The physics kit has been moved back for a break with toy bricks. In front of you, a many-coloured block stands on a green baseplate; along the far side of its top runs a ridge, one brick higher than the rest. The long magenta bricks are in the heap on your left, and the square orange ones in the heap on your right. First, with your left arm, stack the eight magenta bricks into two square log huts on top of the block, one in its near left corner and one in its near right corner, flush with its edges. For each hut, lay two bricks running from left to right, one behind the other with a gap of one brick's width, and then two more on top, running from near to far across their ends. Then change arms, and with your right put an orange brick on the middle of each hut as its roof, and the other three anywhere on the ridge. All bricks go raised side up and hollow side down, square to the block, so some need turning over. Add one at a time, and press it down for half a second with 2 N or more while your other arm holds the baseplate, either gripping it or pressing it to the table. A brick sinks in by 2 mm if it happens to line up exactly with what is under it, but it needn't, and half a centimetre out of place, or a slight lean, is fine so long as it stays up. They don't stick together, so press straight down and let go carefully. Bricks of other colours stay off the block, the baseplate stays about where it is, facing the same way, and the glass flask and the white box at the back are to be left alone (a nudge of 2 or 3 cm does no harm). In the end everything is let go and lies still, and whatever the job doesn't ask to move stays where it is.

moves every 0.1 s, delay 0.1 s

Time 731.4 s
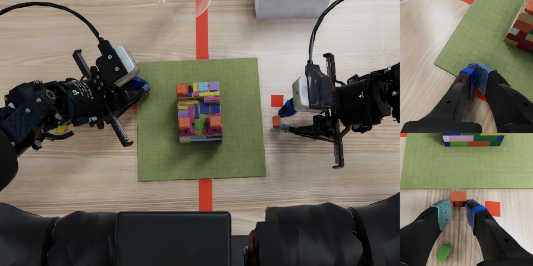C572 R523706319424565499498500600014e566630284 L474709335568561540550500413000e432637278

R503507503
R502504503
R501502502500500499514
R500501502501500499512
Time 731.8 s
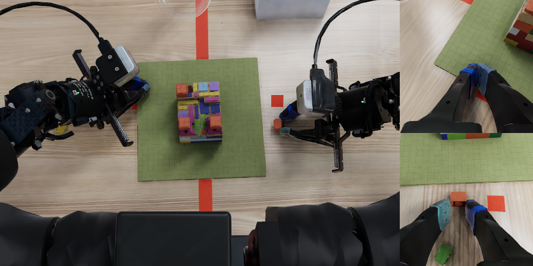C572 R523708319422563500501501600015e562633285 L474709335568561540550500413000e432637278

R500500502501499499509
R501500502
R501500502
hold
R500494501
R501488501
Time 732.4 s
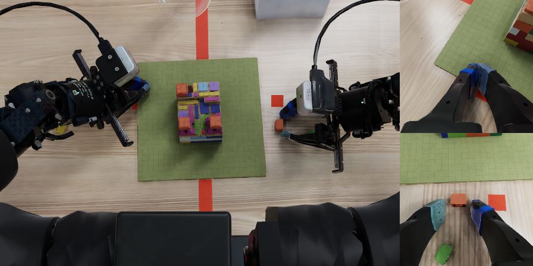C572 R524709319423564500500500600025e562633284 L474709335568561540550500413000e432637278

R501485502500501489500e528487484
R501488501499501477500e529481487
R495484498499498474500
R494485495499496472500
